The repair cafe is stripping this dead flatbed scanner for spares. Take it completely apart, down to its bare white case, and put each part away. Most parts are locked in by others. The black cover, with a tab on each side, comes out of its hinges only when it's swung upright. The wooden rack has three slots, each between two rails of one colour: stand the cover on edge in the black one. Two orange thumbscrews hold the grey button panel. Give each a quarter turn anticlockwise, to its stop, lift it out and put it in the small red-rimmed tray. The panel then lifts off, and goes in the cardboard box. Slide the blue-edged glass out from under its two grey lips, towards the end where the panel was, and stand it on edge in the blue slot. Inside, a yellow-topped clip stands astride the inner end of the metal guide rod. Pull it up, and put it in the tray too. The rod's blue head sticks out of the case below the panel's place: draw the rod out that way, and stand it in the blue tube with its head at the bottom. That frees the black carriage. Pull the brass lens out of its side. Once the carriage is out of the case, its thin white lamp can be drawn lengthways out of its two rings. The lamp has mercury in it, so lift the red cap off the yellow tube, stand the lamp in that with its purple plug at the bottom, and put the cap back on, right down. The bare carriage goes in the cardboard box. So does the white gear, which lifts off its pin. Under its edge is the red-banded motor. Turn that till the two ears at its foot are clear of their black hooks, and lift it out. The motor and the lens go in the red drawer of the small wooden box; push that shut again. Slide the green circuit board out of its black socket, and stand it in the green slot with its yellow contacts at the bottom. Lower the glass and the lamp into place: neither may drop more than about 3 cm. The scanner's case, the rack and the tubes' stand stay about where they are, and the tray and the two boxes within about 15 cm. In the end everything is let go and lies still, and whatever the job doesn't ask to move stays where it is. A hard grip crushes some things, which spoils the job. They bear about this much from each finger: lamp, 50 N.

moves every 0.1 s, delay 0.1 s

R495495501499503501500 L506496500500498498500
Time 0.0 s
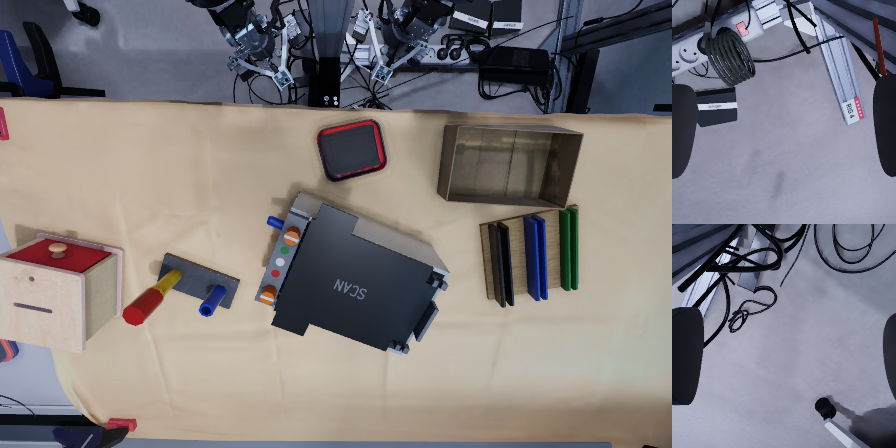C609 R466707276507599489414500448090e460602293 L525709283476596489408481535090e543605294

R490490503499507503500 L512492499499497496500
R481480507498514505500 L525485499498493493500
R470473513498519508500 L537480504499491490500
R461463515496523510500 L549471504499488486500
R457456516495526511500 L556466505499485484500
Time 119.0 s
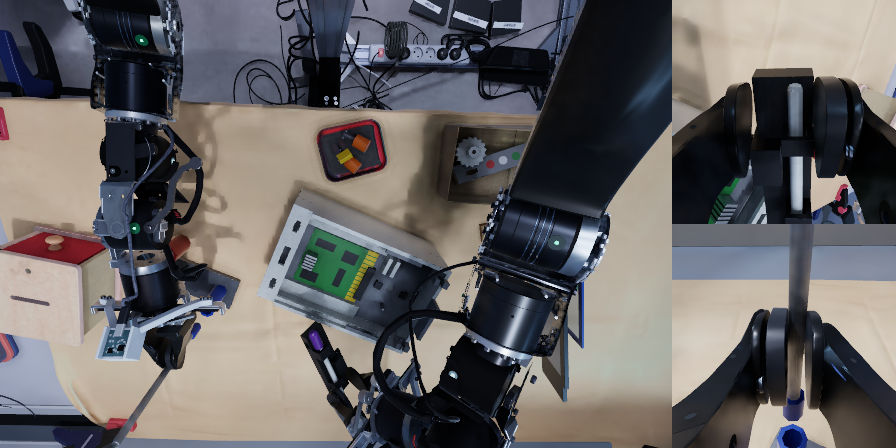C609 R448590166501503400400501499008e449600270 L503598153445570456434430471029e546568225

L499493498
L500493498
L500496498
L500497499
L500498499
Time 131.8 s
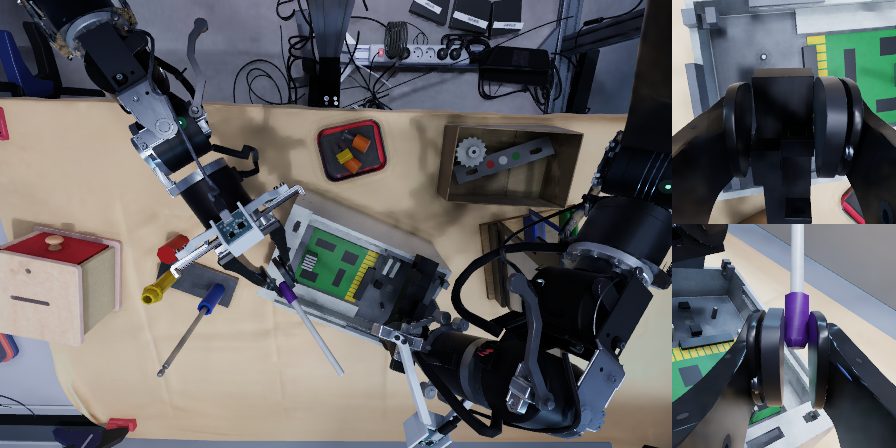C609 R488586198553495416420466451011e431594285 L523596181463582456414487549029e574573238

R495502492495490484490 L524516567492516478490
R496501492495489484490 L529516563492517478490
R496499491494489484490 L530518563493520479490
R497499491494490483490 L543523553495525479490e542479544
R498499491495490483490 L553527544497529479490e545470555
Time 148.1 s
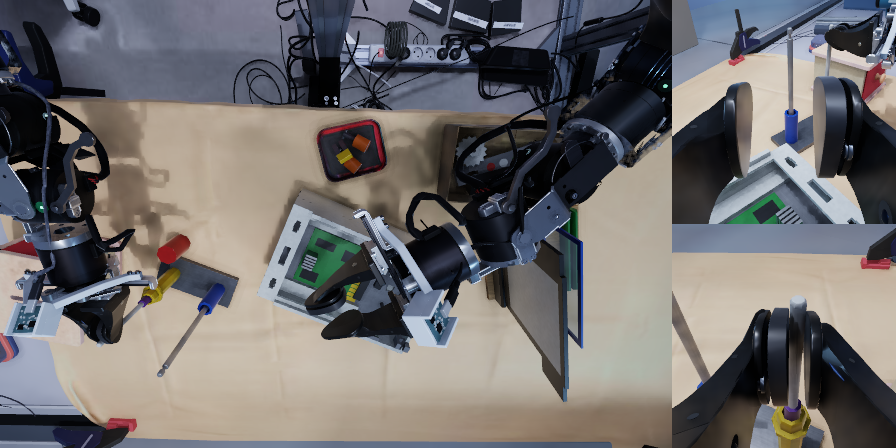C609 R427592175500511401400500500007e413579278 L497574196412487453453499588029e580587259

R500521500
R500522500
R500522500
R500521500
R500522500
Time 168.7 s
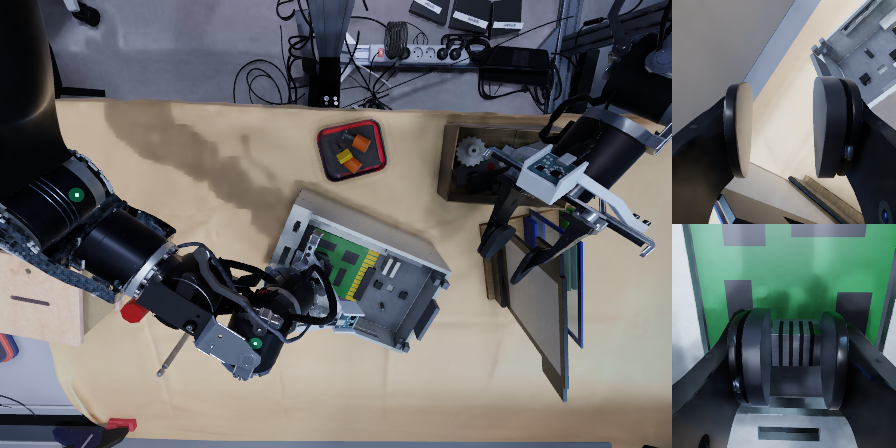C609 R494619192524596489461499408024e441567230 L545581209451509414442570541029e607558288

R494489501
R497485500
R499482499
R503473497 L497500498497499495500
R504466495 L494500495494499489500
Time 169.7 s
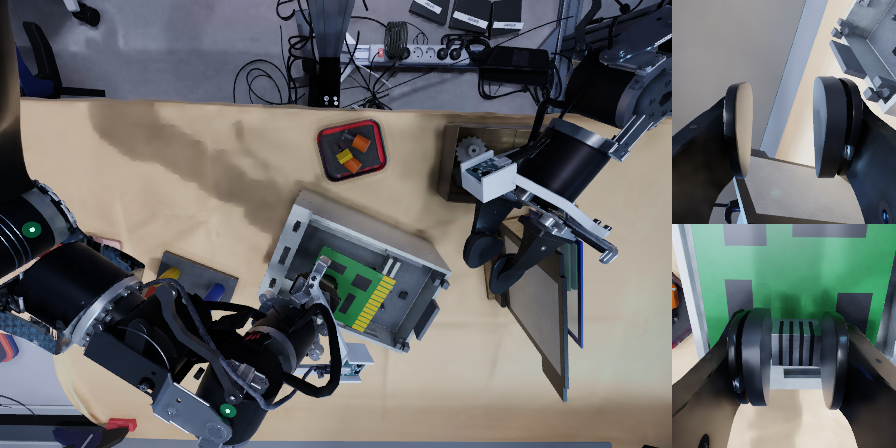C609 R499599191531594488454504411024e439557226 L541582205459513410470592527029e602569285

R518473492499516482490 L484494490488498481500
R519474493499516482490 L484495490489498481500
R518475495500516482490 L485494489489498481500
R515479496500513485490 L485494489489498481500
R513483496499510487490 L485496489489497480500e480520485
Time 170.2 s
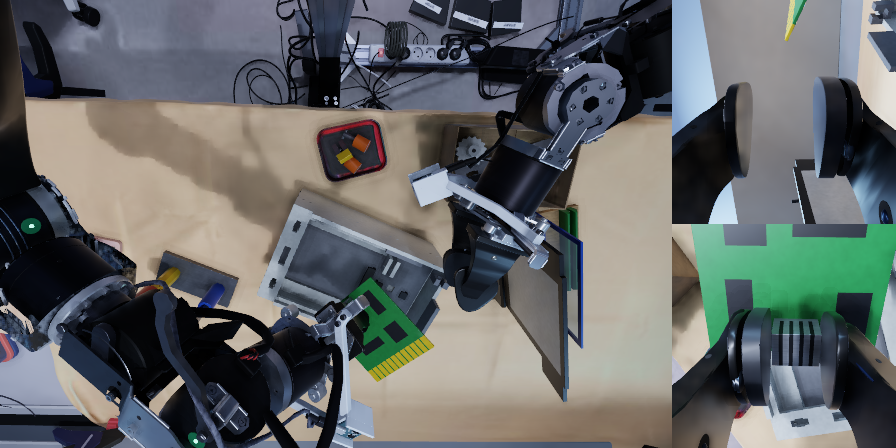C609 R508586188552582476434520427024e438559227 L534580201467510406506599508029e595579279

R507490498500505493490 L484497489489497480500e480518485
R502495500500501497490 L484497489490498481500
R500497500e504508502 L486497491491499483500
R500497500e504508502 L489496491492498486500
R501497501 L494499494496499492500
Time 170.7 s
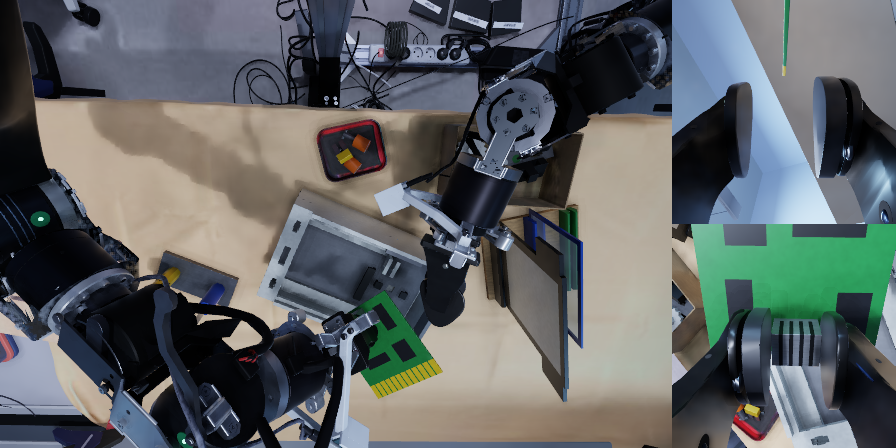C609 R510584187556578471431525432024e439561228 L528579196474504404539592493029e588586273

R500497501 L496499497
R499498500
hold
hold
hold
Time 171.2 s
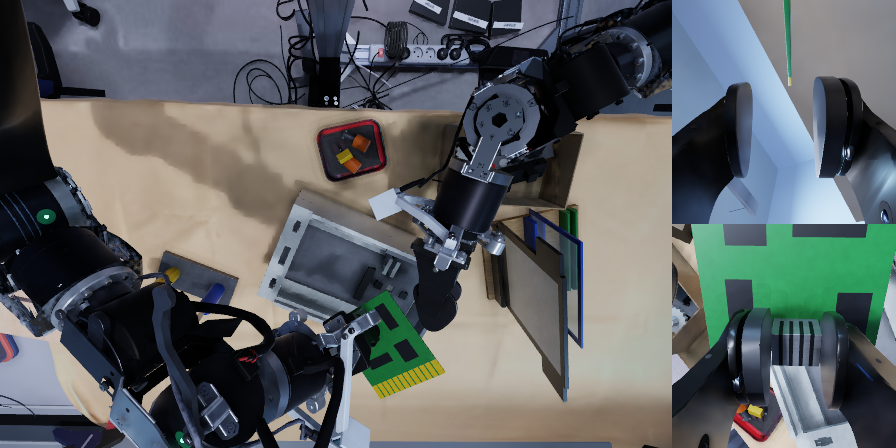C609 R511583187557577472432526432024e439562228 L527578195474503403543590491029e587587271

hold
hold
hold
L496502496
L492503492
L488504488
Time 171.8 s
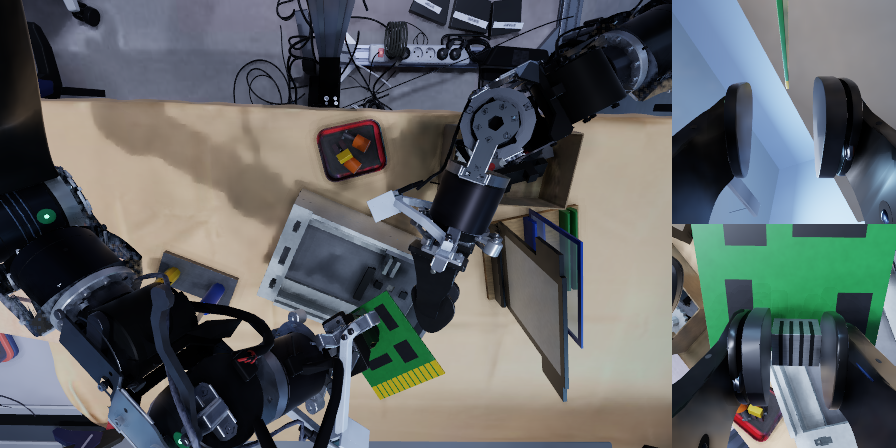C609 R510583187557577472432526432024e439562228 L527579194475503403544590491029e586587270

L486504487
L486504488
L487503489
L491501493e494500489
L496500497e499498492
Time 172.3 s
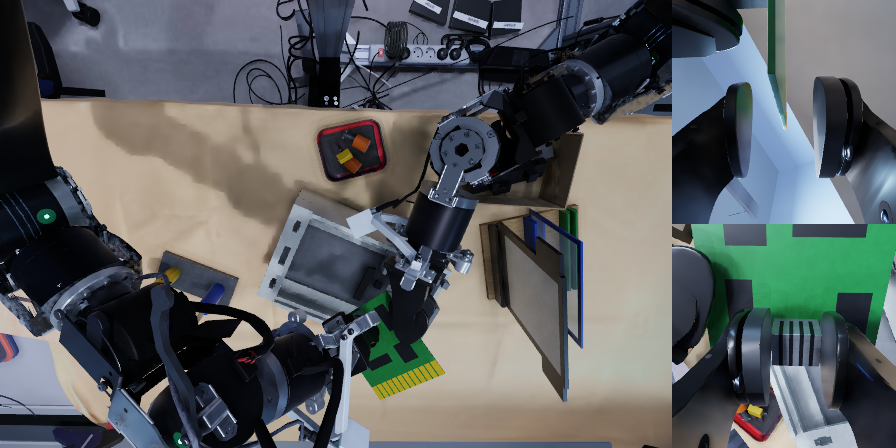C609 R510583187557577472432526432024e439562228 L521581189475503403544589491029e580590265

L499499499500500500471
L501499500500500500470
L501500500500500500484
hold
hold
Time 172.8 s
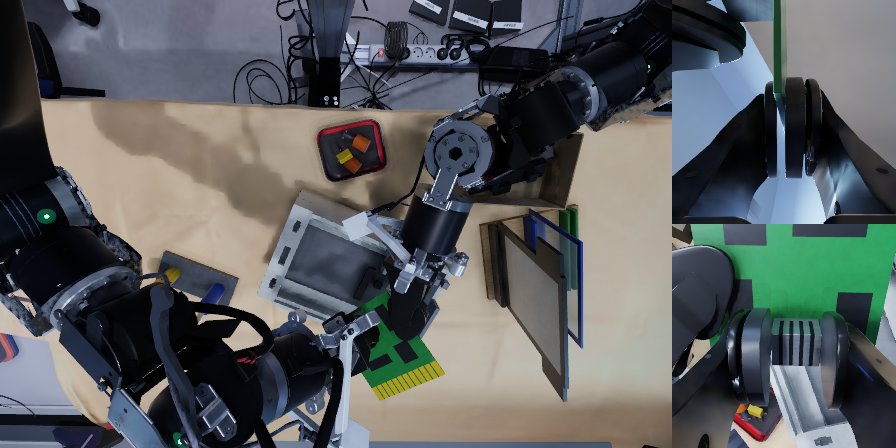C609 R510583187557577472432526432024e439562228 L520581188475503403544589491003e580589263

hold
hold
hold
hold
hold
R500500500500500500514
R500501500500500500513
R500501500500500500511
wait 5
R497495501
R494491503
R484484507498501500500
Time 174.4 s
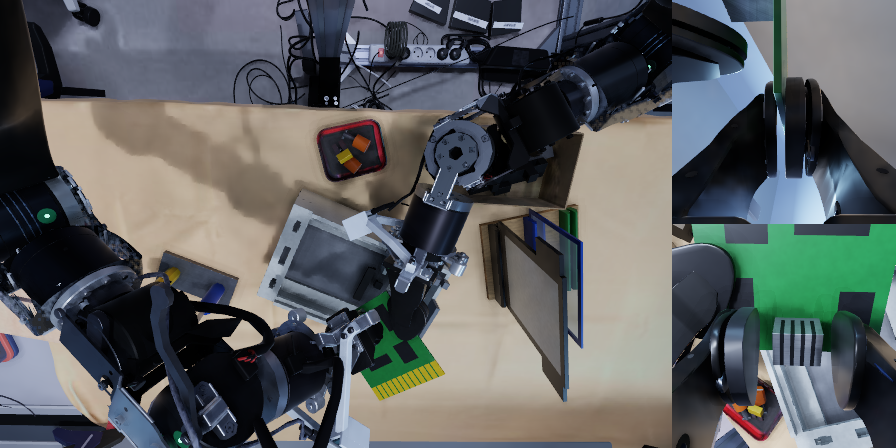C609 R510583188557577472432526431035e438562229 L520581188474503403544589491003e580589263

R474479510496502500500
R459488514489504500500 L507497502501500506498
R449499518484506499500 L514494504502499512498
R448510520485507500500 L525489507503499521498
R451513519487506501500 L532488509504499526498
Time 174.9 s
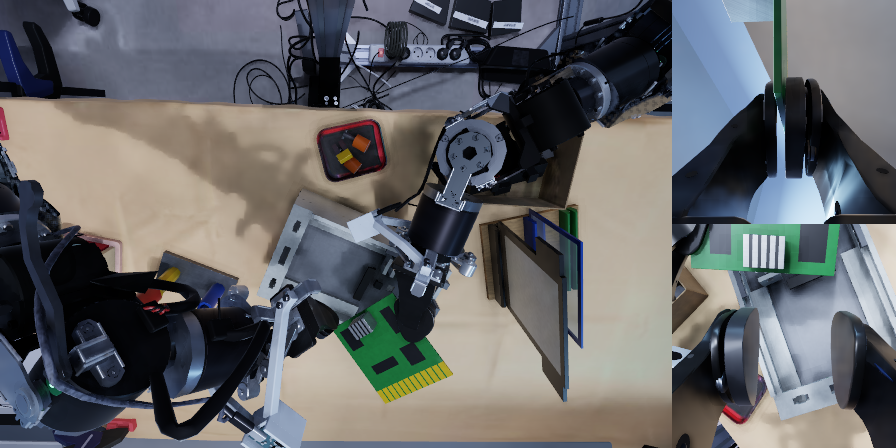C609 R496577194558570458430515430035e424563238 L523579189473501404532594492003e582588266

R465509513491504501500e473508540 L537487510505498527498
R475507510495504501500e483506529 L538488511505498527498
R488504505498502500500 L537487511504498527498
R496502503 L537489512505498527498
R498499499 L539490512505498526498
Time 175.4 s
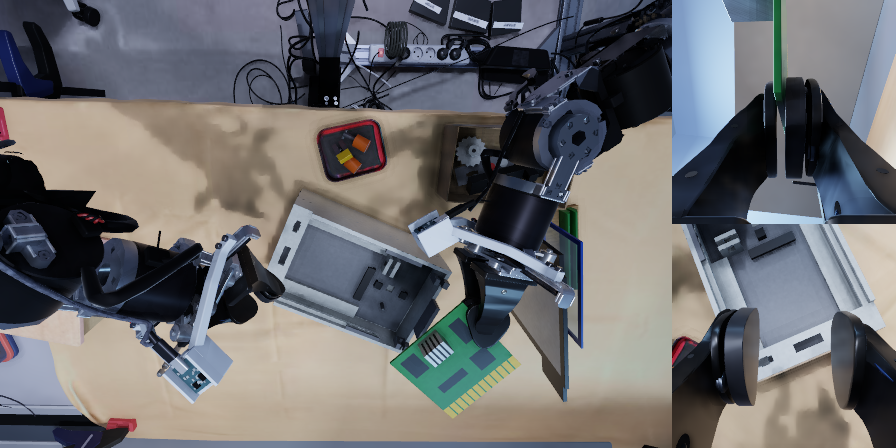C609 R484580199555565447426507433035e413565253 L540571193477495403482598499003e592582276

R499498499 L541491511504497526498
R499498499 L546494511503494525498
R499498499 L549496512502492524498
L555502512502489522498
L559507512502486520498
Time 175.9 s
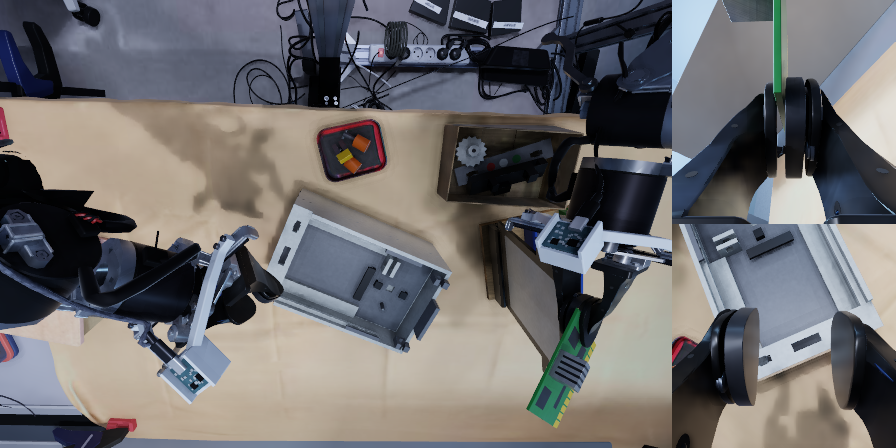C609 R483580199555565446426507433035e413565253 L562566198490488401437577497003e602570288

L554517510506485519498e505484523
L546523508510486520498e498498524
L536530508513488523498
L528534507515489523498
L521535505515490522498e488520513
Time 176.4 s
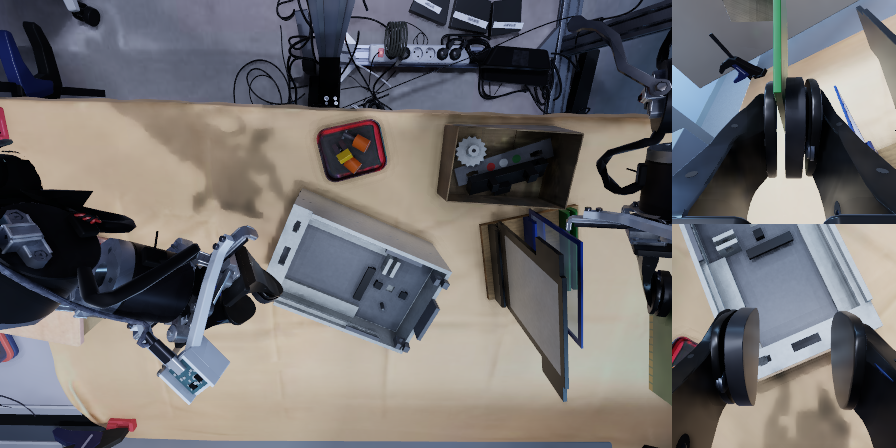C609 R483580199555564446426507433035e413565253 L585574201516502401414550488003e604563296

L518534504515491522498e485526511
L518534504515490524498
L518533503515490524498
L518532501514490523498e489519498
L518532500514490522498e488521495
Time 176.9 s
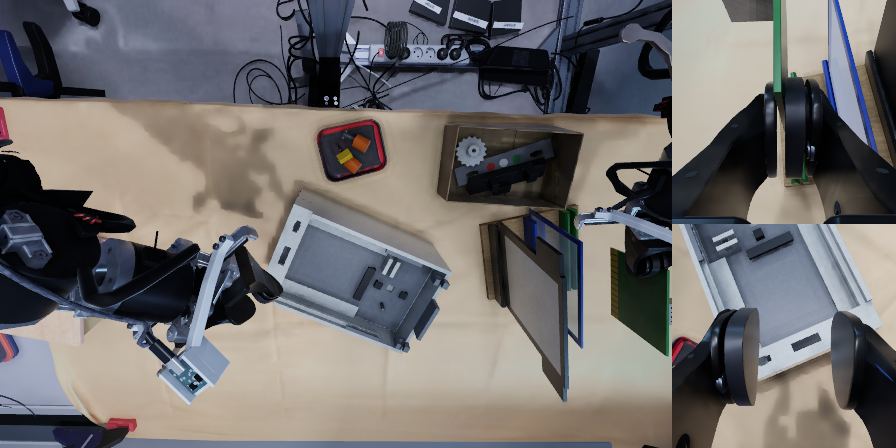C609 R483580199555564446426507433035e413565253 L593592204522539410403517484003e600570299

Re503505501 L513535500509492517498
Re503505501 L508536499504496510498
R501502501 L502531500501498505498
R502502501 L499526501501499503498
L498516500
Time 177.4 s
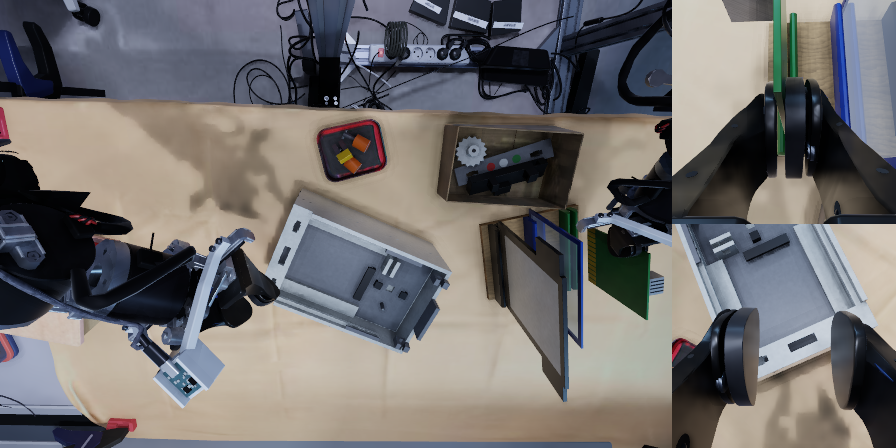C609 R482580198554564446426506433035e413566253 L598607204520553418403500477003e595578298

L500511500
L500506500
L500503500
hold
hold
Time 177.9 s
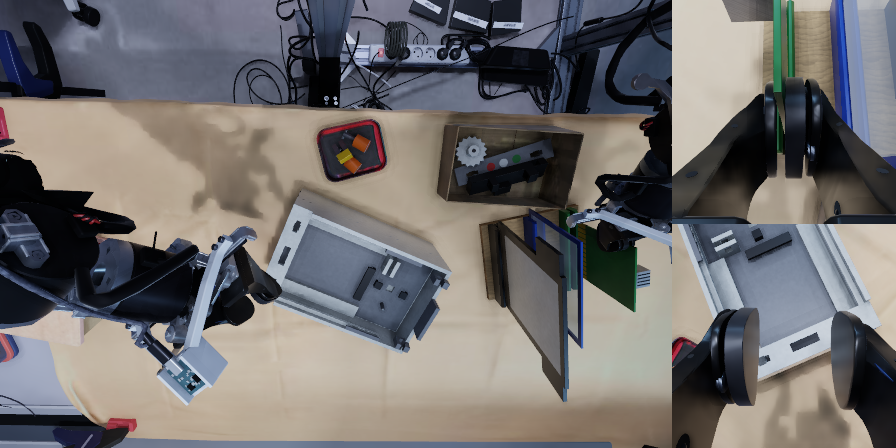C609 R483580199554564446426507433035e413566253 L598611204520553418403499476003e594580299

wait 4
L500505500
L501510500
L501516501
L501518501
L500517501
L499515500
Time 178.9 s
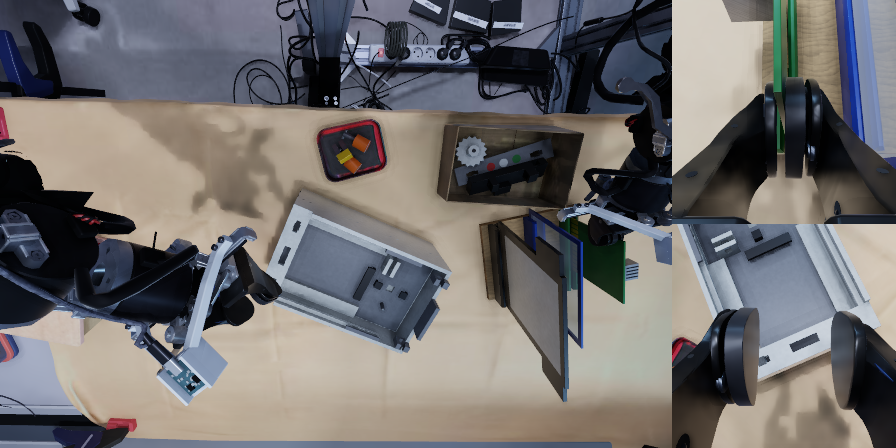C609 R483580198554564446426507433035e413566253 L598617204520553417403500477003e592582299

L499509500
L500503499
hold
hold
hold
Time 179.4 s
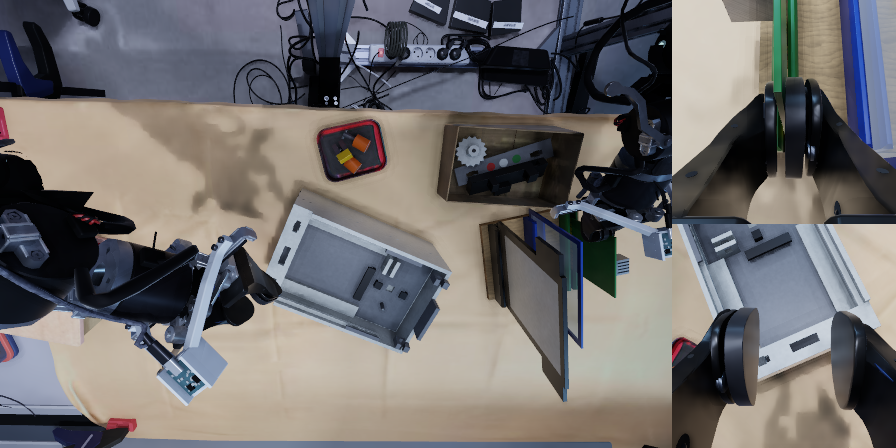C609 R483580198554564446426507433035e413566253 L598620204520553417403499476003e591583299

hold
L500502500
L499504500
L499503500
L500502501
L500502501501500500524
L499502501501500500524
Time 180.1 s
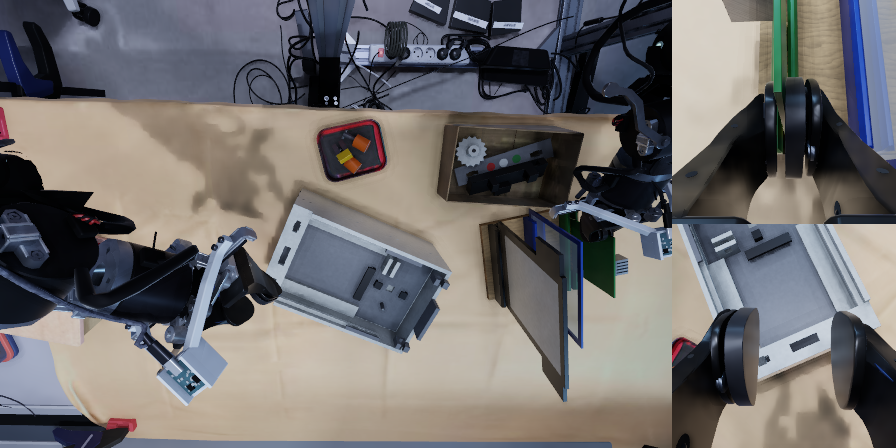C609 R483580198554564446426507433035e413566253 L598620203520552417403499476006e590584298

L500502501501499500517
hold
hold
hold
hold
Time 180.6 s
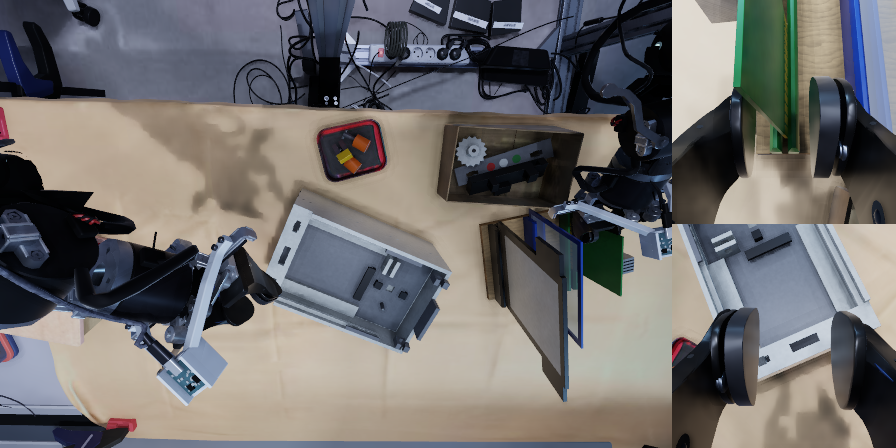C609 R483580198554564446426507433035e413566253 L598621204520553417403500476025e591583299

L498494506
L497488511
L494478519
L496471526499500499500
L494464527497501499518
L494464529497501499518
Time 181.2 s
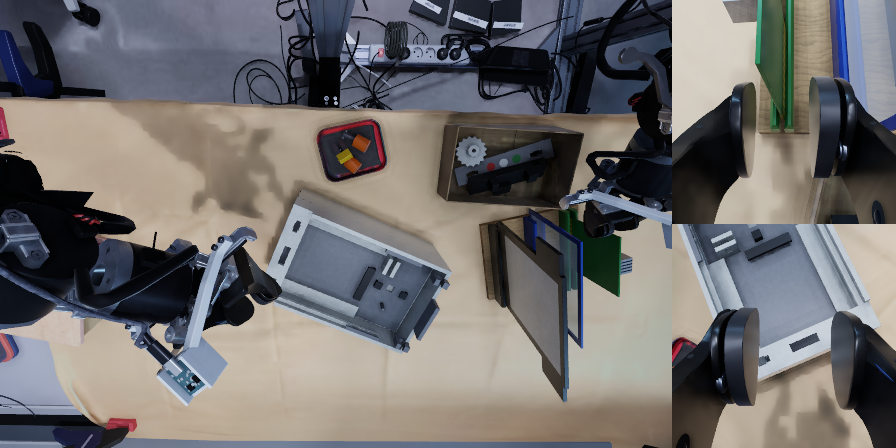C609 R483580198554564446426507433035e413566253 L596611210521550416403499475029e592579305

L496471523498501498517
L496481518499501498508
L498492510e496498511
L499498505e496502505
L500500502
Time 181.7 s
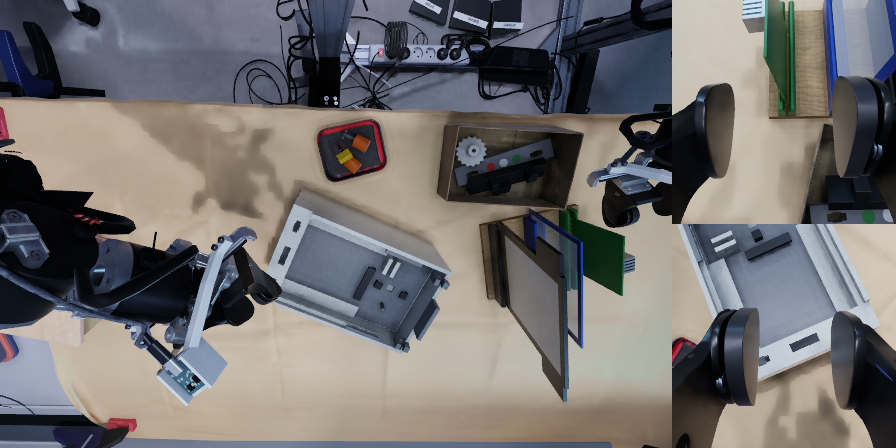C609 R483580198554564446426507433035e413566253 L594600218521547414403500476049e593574314

hold
hold
hold
hold
hold
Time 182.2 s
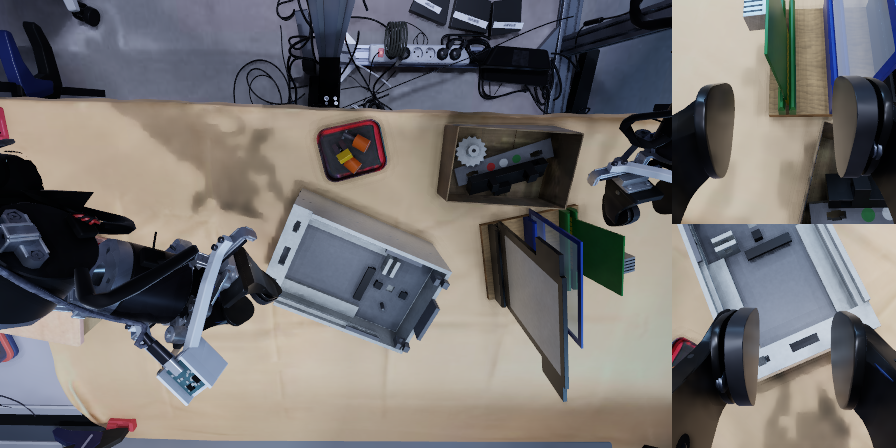C609 R483580198554564446426507433035e413566253 L594600218521547414403500476049e592574314

hold
hold
hold
hold
hold
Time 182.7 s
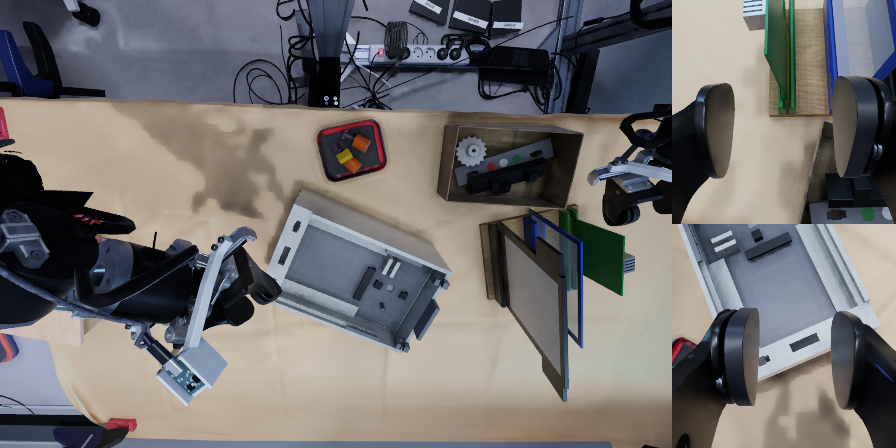C609 R483580198554564446426507433035e413566253 L594600218521547414403500476049e592574314

hold
hold
hold
hold
hold
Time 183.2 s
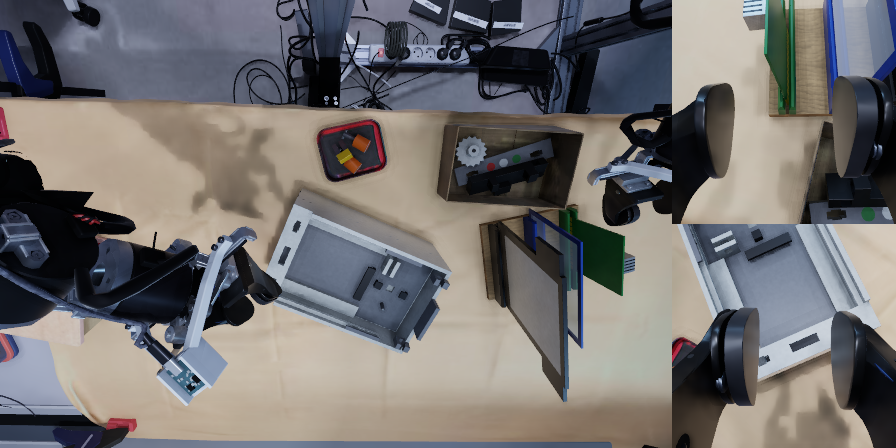C609 R483580198554564446426507433035e413566253 L594600218521547414403500476049e592574314

hold
hold
hold
hold
hold
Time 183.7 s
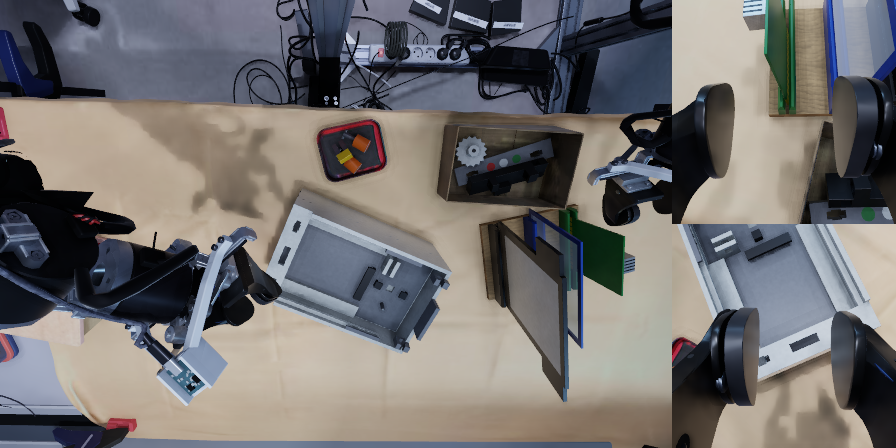C609 R483580198554564446426507433035e413566253 L594600218521547414403500476049e592574314

done
